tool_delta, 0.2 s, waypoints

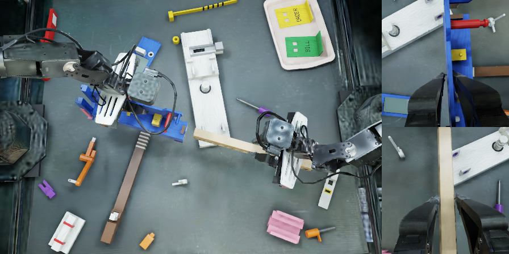R 135 760 142, -68 71 19, 28 0 96, 18. L -108 731 227, 48 87 -13, -28 1 -96, 5. Camera 874, -1 97 24, 100 1 0

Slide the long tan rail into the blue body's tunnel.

R505498510500500500482 L501500500500501500495
